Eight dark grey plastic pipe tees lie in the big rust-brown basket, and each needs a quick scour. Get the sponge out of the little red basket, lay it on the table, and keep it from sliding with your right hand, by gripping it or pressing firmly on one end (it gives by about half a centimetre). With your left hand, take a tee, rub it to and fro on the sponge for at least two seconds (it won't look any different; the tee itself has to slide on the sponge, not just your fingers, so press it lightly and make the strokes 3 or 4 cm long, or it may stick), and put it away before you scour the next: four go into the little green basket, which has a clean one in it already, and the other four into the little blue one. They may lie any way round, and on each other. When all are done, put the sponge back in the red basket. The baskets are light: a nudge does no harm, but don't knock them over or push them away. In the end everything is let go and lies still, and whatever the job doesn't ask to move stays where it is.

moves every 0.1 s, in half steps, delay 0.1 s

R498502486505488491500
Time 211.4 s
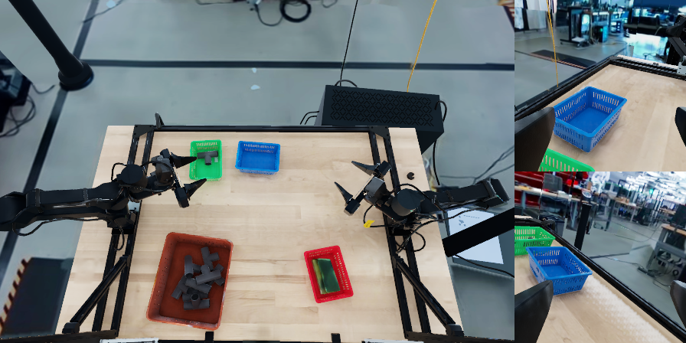C565 R564712352427506568565476572080 L457711353589511544545493411080

R495504470507476483500
R492506455510462474500
R491508447513456469500
R490510441514452465500
R488510439516450465500
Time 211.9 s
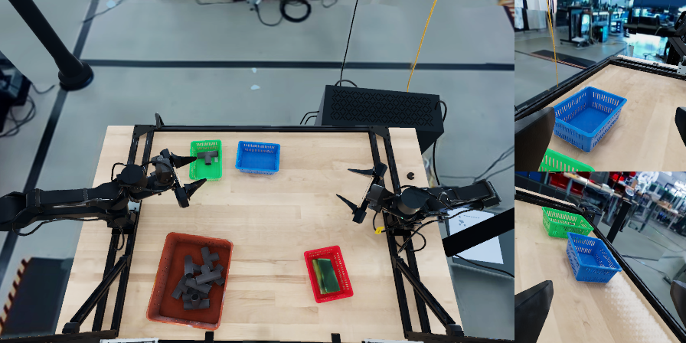C565 R563714343413517547537459583080 L457711353589511544545493411080

R490508439516448465500
R490510439516448465500
R489510437516448463495
R489512437516448463495
R492510439516450463500
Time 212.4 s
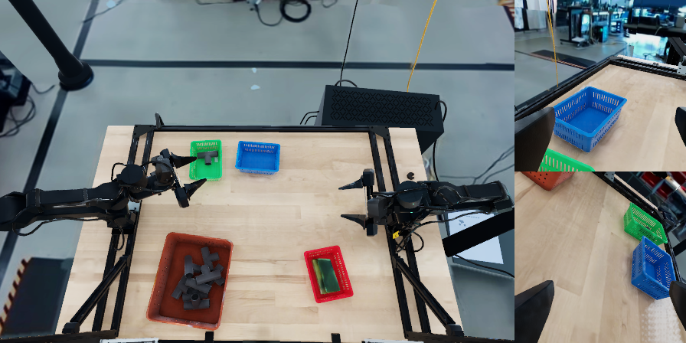C565 R560717328410542510483444581078 L457711353589511544545493411080

R492512439514450465500
R492512439514450463500
R490512441516448463500
R492510439516448465500
R492514441514450463500
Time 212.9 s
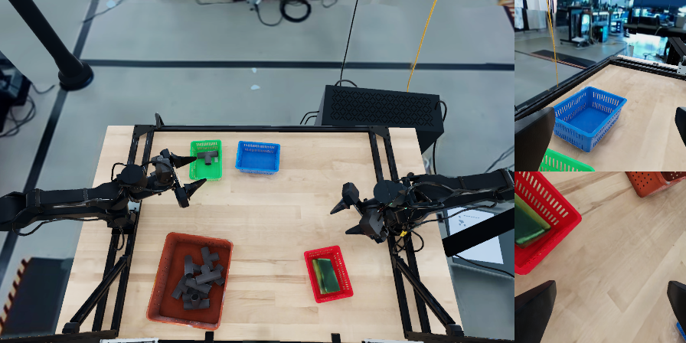C565 R558720312430570482434448555076 L457711353589511544545493411080

R494512440514450463495
R492510441514450463495
R494512440516448465500
R494512440514448463500
R495510444514450465500
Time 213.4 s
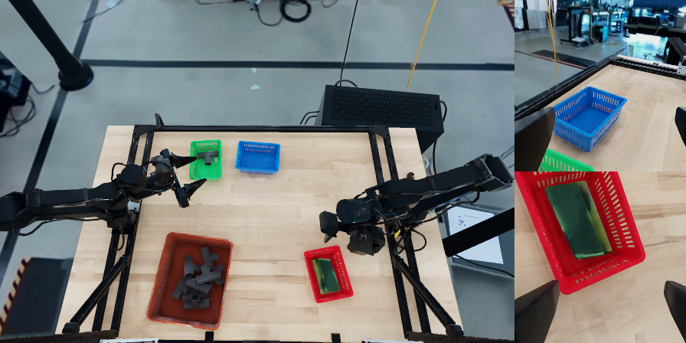C565 R557724297469590470405472513072 L457711353589511544545493411080

R495508446514452465500
R496508454511460472500
R496508462510468476500
R497504480506482487500
R499500494501494496500
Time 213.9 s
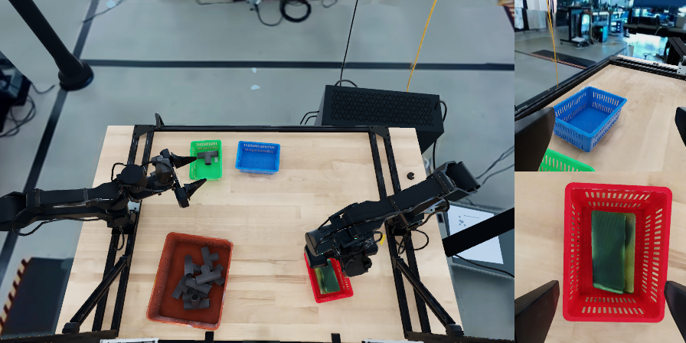C565 R556726286504597474403498477072 L457711353589511544545493411080

hold
hold
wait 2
R497524496504502501500
R493546493511502502500
R492568491514502502494
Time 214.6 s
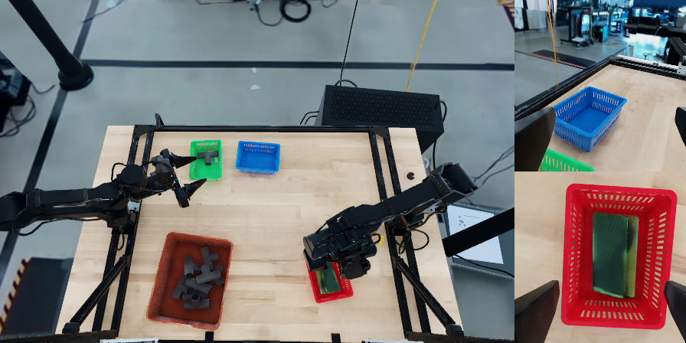C565 R555729285505597476403499476072 L457711353589511544545493411080

R490576490517502503494
R492576489513502504500
R490570491511500502500
R495560497
R498550498
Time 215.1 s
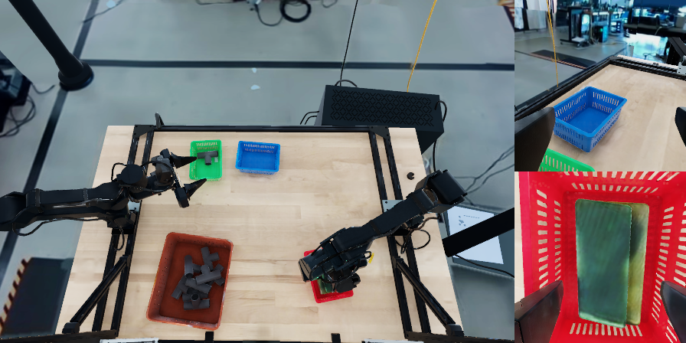C565 R553746283502599487403499477066 L457711353589511544545493411080

R498538498500500500493
R500530500500500502493
R500516500500500500485
R500506500500500500485
R498500500500500500485
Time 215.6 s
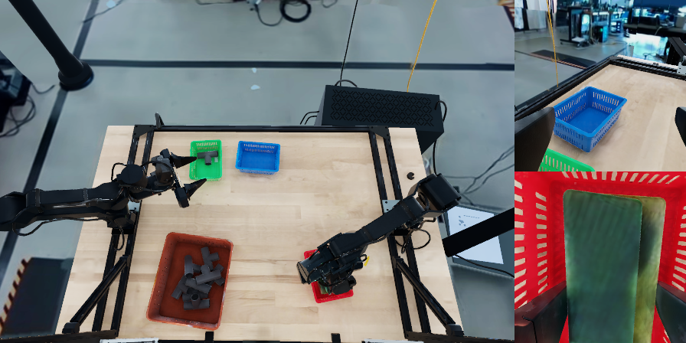C565 R553754283502599487403499476053 L457711353589511544545493411080

R502502500502500500485
R500500500500500500485
R500500500500500500492
R500500500500500500492
R502500500500500500492
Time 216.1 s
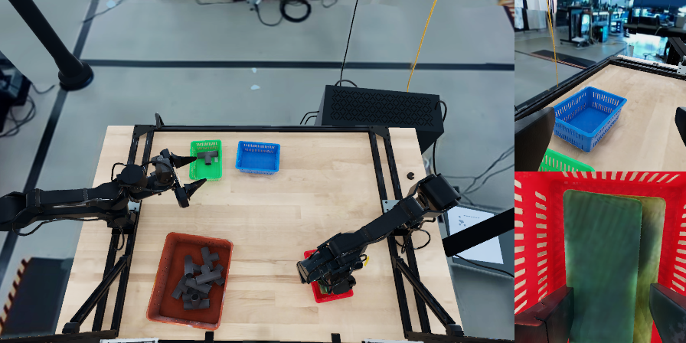C565 R553754283502599488403499477047 L457711353589511544545493411080

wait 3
R500478500 L499502482497504509500
R502454502 L498504464497506517500
R500428502 L497504448496508523495
R500416502 L494504442495510527495
R490422512500514500490 L495504432493512532493
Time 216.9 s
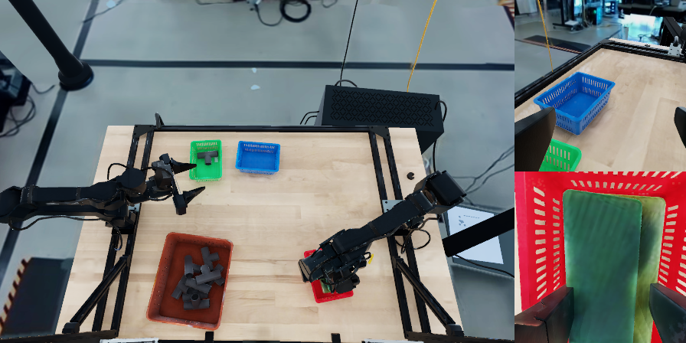C565 R553744284502599488403499477047 L456712346589523539541496409078

R480436526500526500490 L494506426492512536495
R463464545500544500490 L494506420492514536494
R451480555500556500490 L494506420492514538495
R442494565498564500490 L494508420492514538494
R440496567498568500490 L494506420494514536495
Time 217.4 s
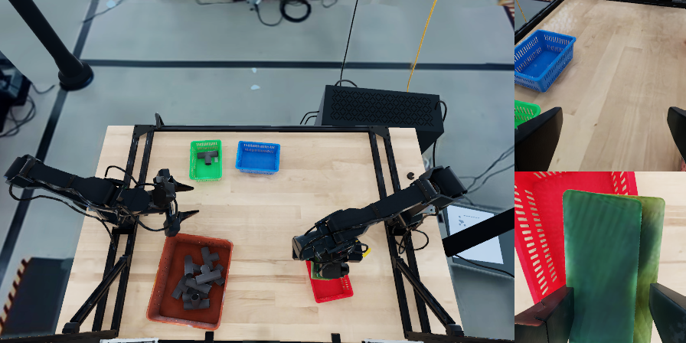C565 R545733293498599488400499510047 L455713326581552526530502404069

R441500571498570498490 L494508420492514538493
R439500569498570500490 L494506420492516538495
R437506572498568500490 L494506420492516538493
R434512574500568500490 L492506418494516538495
R432526578500568500490 L492506418494514538494
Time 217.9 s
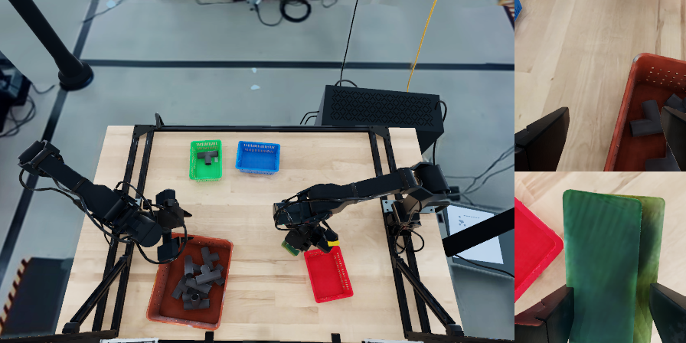C565 R530734310491599490423499564047 L453716307562577514516504401060

R429534581498570500490 L492506418494514538500
R427540583498570500490 L494504418492514536493
R425540584498568500490 L492504418492516538495
R432542578498564500490 L492506426494514536494
R437544574498558500490 L493504434495512531500
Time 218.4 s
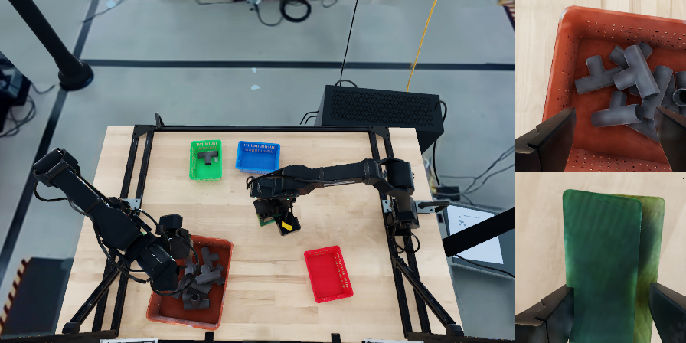C565 R512744330488599497472499596047 L451717286535594503503502400051

R452542553500542500490 L495502444496510525495
R468540536500528500490 L496502452495508521500
R484534515500512500490 L498500474498504513500
R493530505 L499500492
R498516500
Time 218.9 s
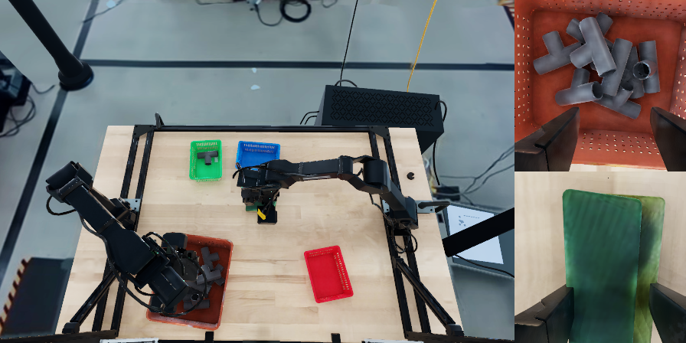C565 R504754340488599501500499600047 L450718275517598499496499400047

R500506500
hold
hold
hold
R498498500500500502523 L506516501493490505500
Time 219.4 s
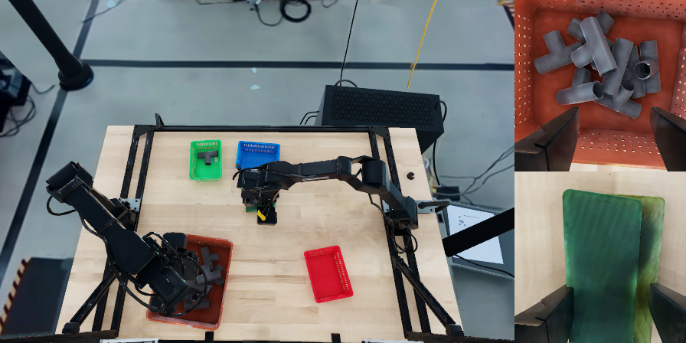C565 R504755340488599501500499600047 L450718275517598499496500400047

R500500500500500500523 L513530504486480513500
R502486500500500512514 L520548509481470519500
R504470499500502526500 L524556508476464524500
R508464499499500543491 L524562508476462526495
R510466500501500551491 L521562507476464524495
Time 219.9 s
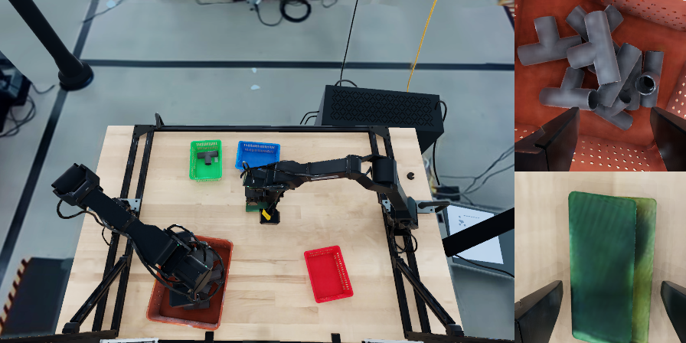C565 R505752340476597501500499600065 L454727277505599488520487403046

R512478498500500559482 L517560503483472519500
R513486494501500563487 L512558498488480514500
R515494493501500565478 L505552493493490507500
R515496493499500567485 L501548492
R513498496499500567479 L499536492
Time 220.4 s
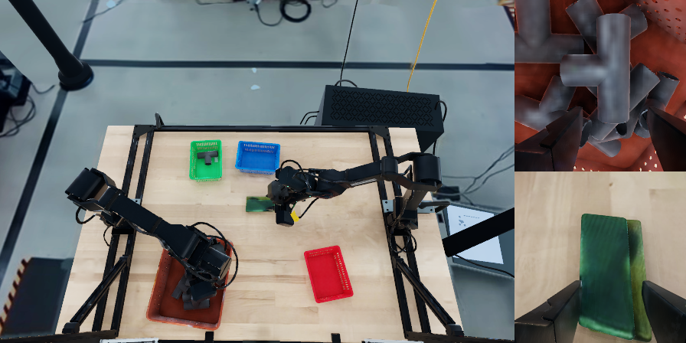C565 R507747339430571502501499600037 L457742277497597477540480411043

R515500495501500563486 L499528492
R511504496500500549486 L499516496500500502460
R510510496500500536492 L498508498500500500460
R504520499499500520495 L500502500500500500470
R502526500500500510500 L498502500500500500478
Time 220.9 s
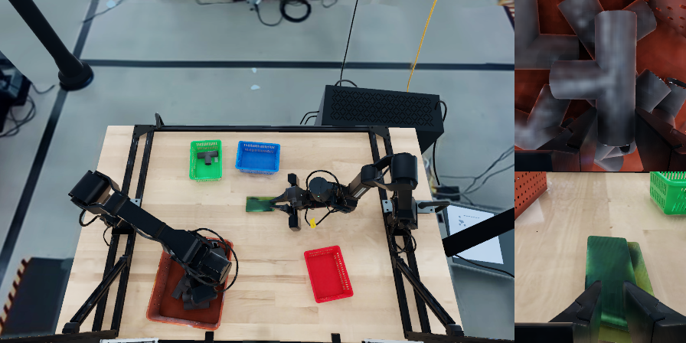C565 R510748338406535502502500600014 L457746276497597477540480411023

R498522500 L500500500500500500478
R500520500 L498502500500500502478
R500512500
R500504500
R500504500
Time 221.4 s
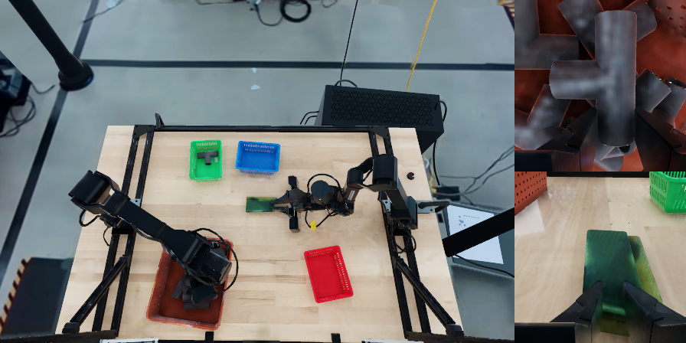C565 R510752338405531502502500600013 L457746276497597477540480411023

R500504502
R500506500
R502506500
R502506500
R500506500
R502506500 L503482504
R502508500 L503462508502500498490
R500508500 L509432517504498497490
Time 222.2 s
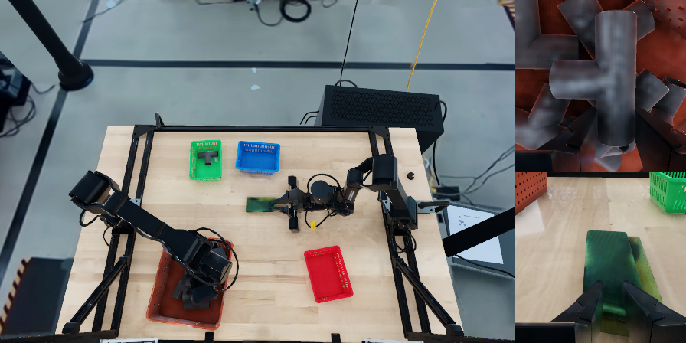C565 R510752338405531502502500600013 L457745276496597477541480411023

R502510500 L513414528508498497490
R502508500 L526408546511496494490
R502508500 L530416560515496493490
R502508500 L541438576519494493490
R502508500 L547460587523492492490
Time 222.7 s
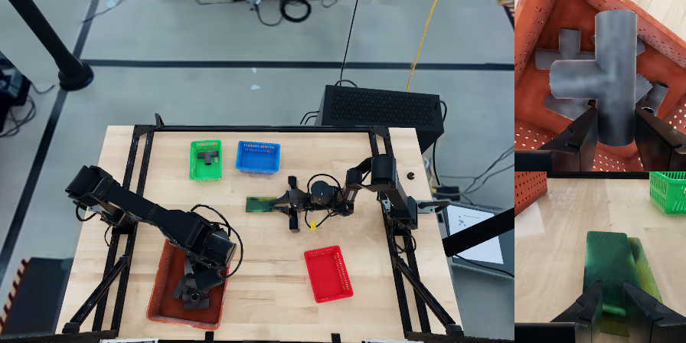C565 R509752338405530502502499600013 L463725286500599485543487411023

R502508500 L555486596527492491490
R502510500 L558498602527492489490
R502508500 L555514594525494490490
R502508500 L551524585521494492490
R502508500 L543540572515496495490
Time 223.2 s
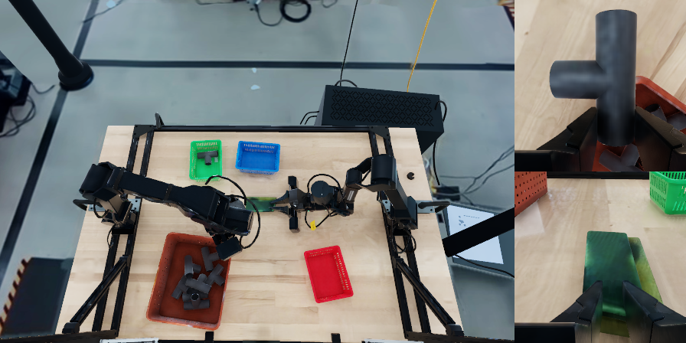C565 R509752338405530502502499600013 L476724310507600506548502412023

R502508500 L537550565513496496490
R502508500 L537554561511496496490
R500506500 L536556559511496496490
R502508500 L534556557510496496490
R502508500 L531556553510498496490
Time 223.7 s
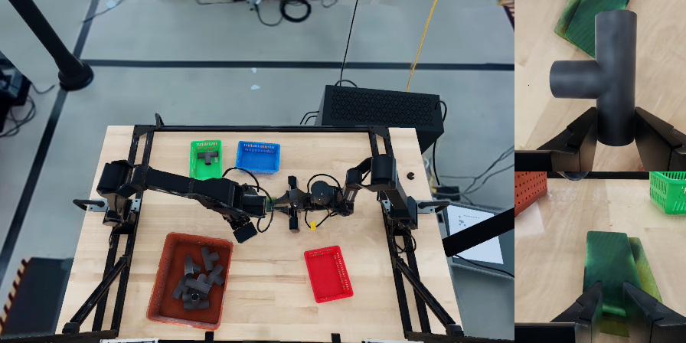C565 R509752338405530502502499600013 L485737326510598517551510414023

R502506500 L523548541508498497490
R502508500 L517546530506498499490
R502508500 L511534514
R502506500 L505526505
R502508500 L500512500
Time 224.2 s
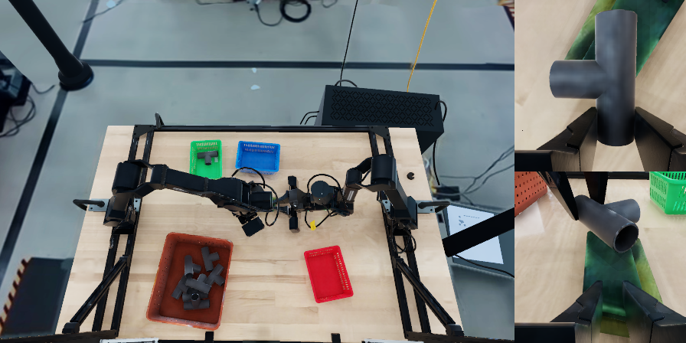C565 R509752338405530502502499600013 L490748333511597522552513416023

R502508500 L502504500
R502508500
R502508500
R502508500
R502508500
R502508500
R502506500
R502508500 L512504500
R502508500 L527512502
R502508500 L528512499
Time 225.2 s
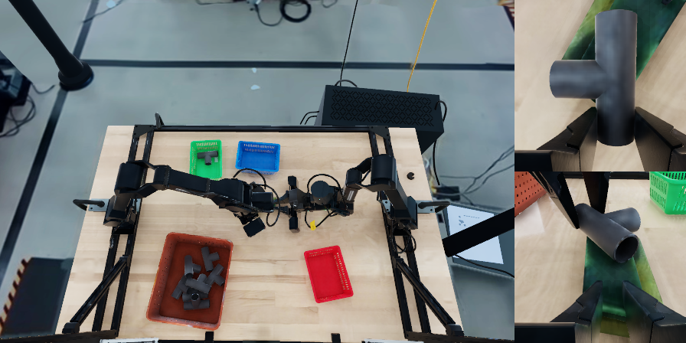C565 R509752338405530502502499600013 L491750333511597522552513416023

R502508500 L522510500
R502508500 L504504499
R502508500 L488506500
R502506500 L473510498
R502508500 L467508499
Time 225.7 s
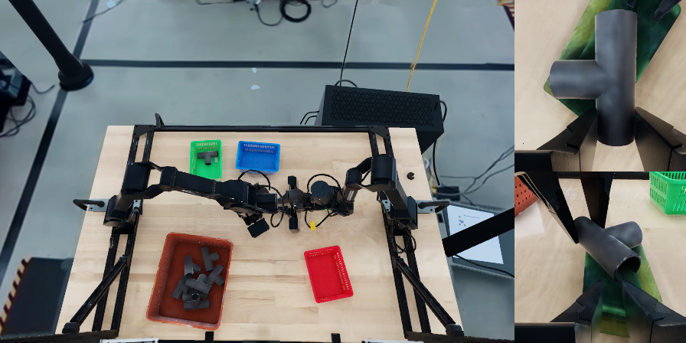C565 R509752338405530502502499600013 L493752333512597522552513416023

R502508500 L465506498
R502508500 L463506498
R502508500 L467506497
R502508500 L473506498
R502506502 L492504499
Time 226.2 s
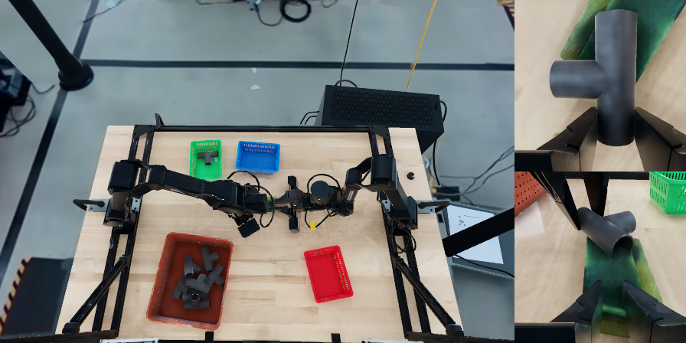C565 R509752338405530502502499600013 L486752333512597522552512416023

R502508500 L508502501
R502508500 L520502501
R502506500 L529500501
R502508502 L533502501
R502508500 L533502501
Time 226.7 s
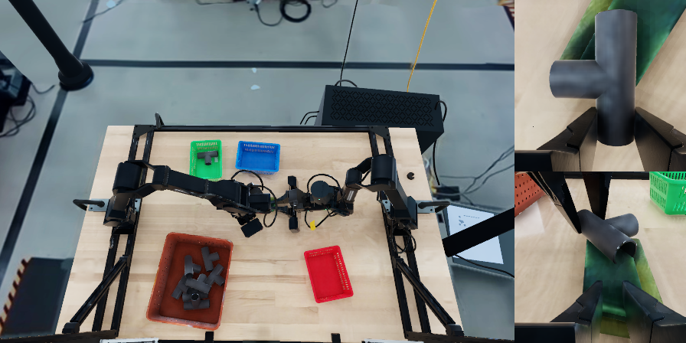C565 R509752338405530502502499600013 L489752333511597522552513416023

R502506500 L528502499
R502508500 L522500500
R502508500 L504502499
R502508500 L486502498
R502508500 L473502496
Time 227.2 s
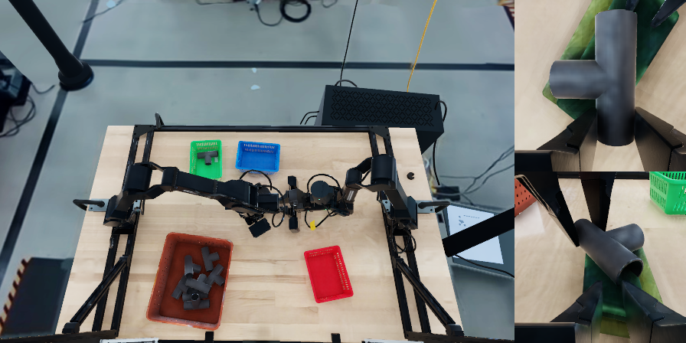C565 R509752338405530502502499600013 L494752334512597522552513416023

R502508500 L467502497
R502508500 L465504500
R502508500 L465506498
R502508500 L469504499
R502508500 L473504498
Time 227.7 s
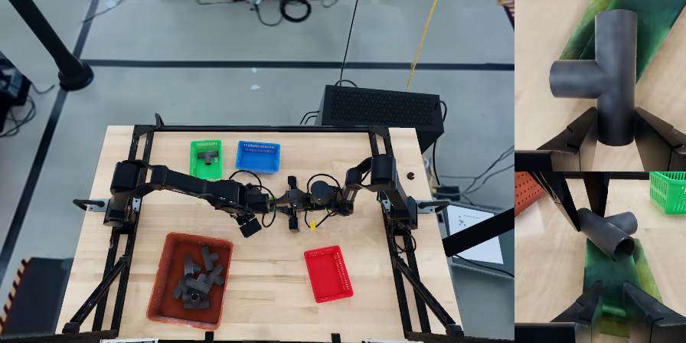C565 R509752338405530502502499600013 L487752333512597522552513416023

R502508500 L492504499
R502508500 L508502499
R502508500 L524500500
R504510499 L531502501
R502508500 L533500501
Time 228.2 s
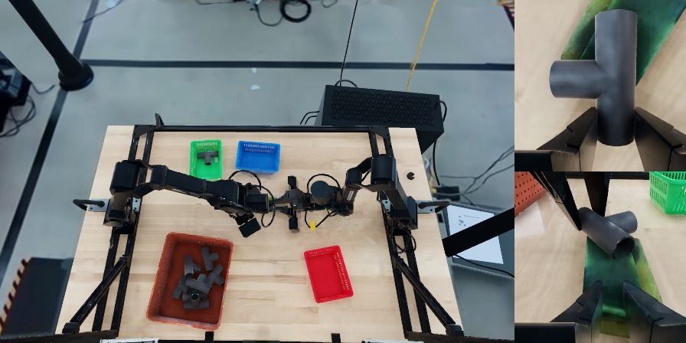C565 R509752338405530502502499600013 L488752333511597522552513416023

R502506500 L531500501
R502508500 L526502500
R502508500 L522502500
R502508500 L504502499
R504508499 L487502498
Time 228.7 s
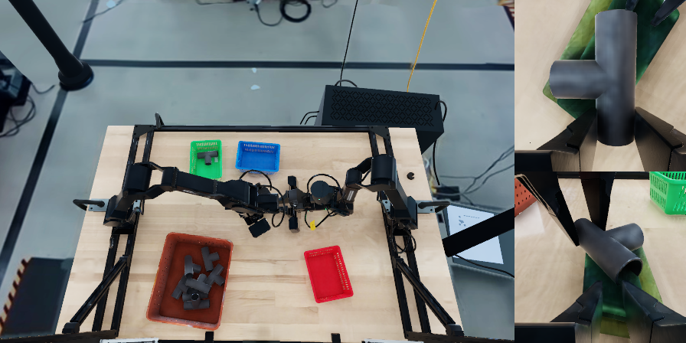C565 R509752338405530502502499600013 L495752333511597522552513416023

R504508499 L473504498
R502508500 L469504499
R504510499 L477504498
R504508499 L481504497
R502508500 L481504497
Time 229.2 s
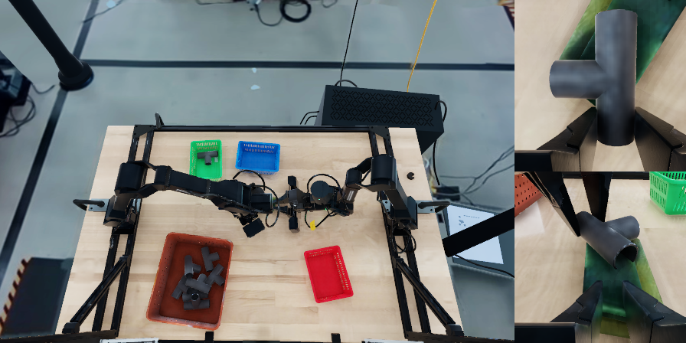C565 R509752338405530502502499600013 L490752333512597522552513416023

R502508500 L482504499
R504508499 L484504501
R504508499 L489504498
R504508499 L489502498
R504510499 L488502500
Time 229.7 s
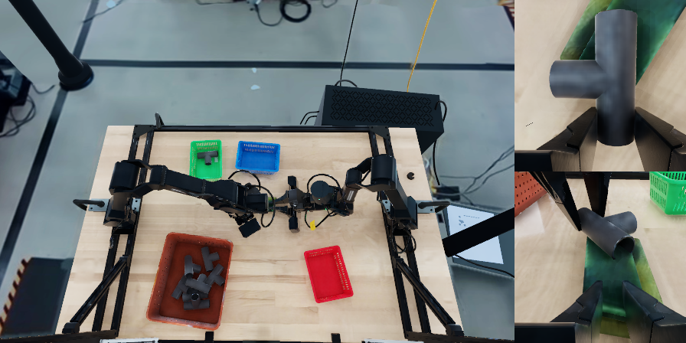C565 R509752338405530502502499600013 L487752333512597522552513416023

R502508500 L486504500
R502508500 L488502500
R502508500 L491504497
R504508499 L496504499
R504510499
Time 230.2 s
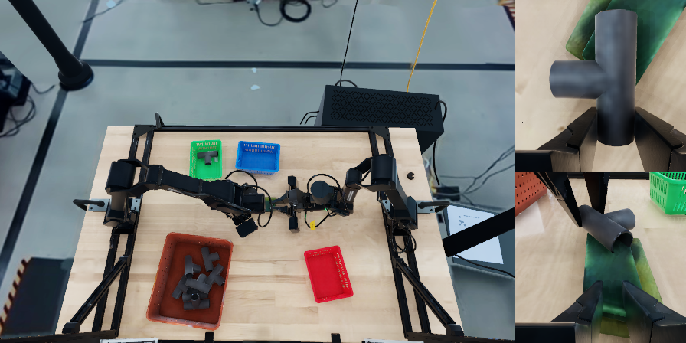C565 R509752338405530502502499600013 L485752333512597522552513416023

R504510499
R504510499 L500500500
R504508499 L500500500
R504510501
R502508502
R502508500
R504510499
R502506500
R502506500
R504508499
R504508499
R502508500
R502508500
R502508500
R504508499 L495482505498502500490
R504508499 L491464508
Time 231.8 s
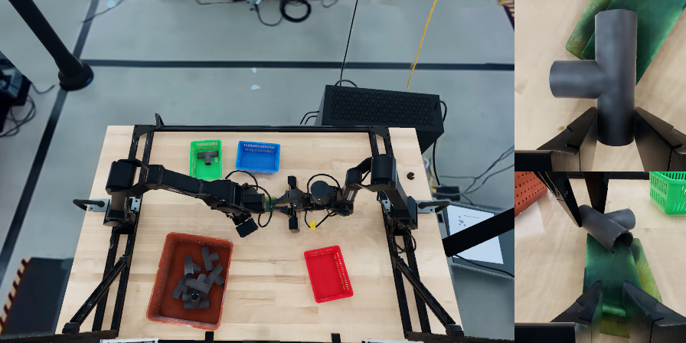C565 R509752338405530502502499600013 L485752333511597522552513416023

R502508500 L479438520492510499490
R502508500 L469424532486516500490
R502508500 L453420547480522501490
R504508499 L443424556476526502490
R502508500 L432444566474528502490
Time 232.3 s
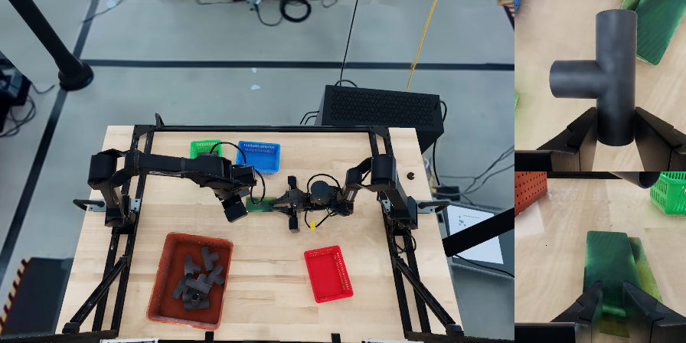C565 R509752338405530502502499600013 L477736341511599509542503409023

R504510499 L426462576472530503490
R502508500 L416484581470532503490
R502508500 L413494586468532503490
R502508500 L422508578472530503490
R502508500 L431518571476526504490
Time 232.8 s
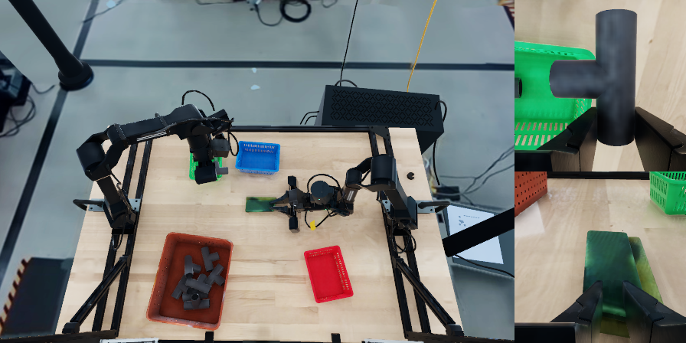C565 R509752338405530502502499600013 L457730360508597479518478404023

R502506500 L453540548484518503490
R502508500 L471556531490512500490
R502508500 L490562514496506501490
R502508500 L499560506
R502506500 L502544502
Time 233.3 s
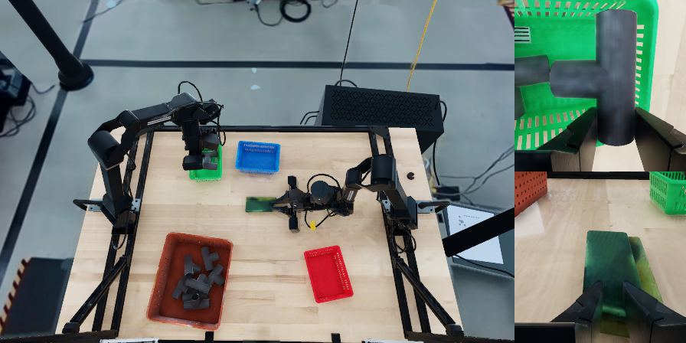C565 R509752338405530502502499600013 L449741369503594467507467406023

R502506500 L500532500
R502508500 L500514502500500500514
R502508500 L500508500500500500514
R502508502 L502500502500500498512
R502506500 L500500502
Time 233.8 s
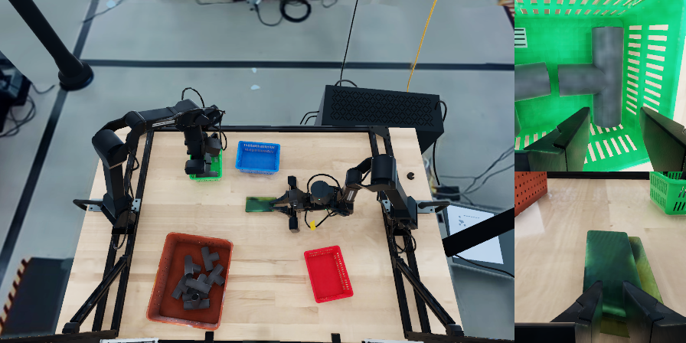C565 R509752338405530502502499600013 L449746369503594467507467406034

R502508500
R502508500
R502508500
R502508500
R504508499
R504508499
R502508500 L498482502502500500500
R502508500 L500462502
R502508500 L495442509513498494500
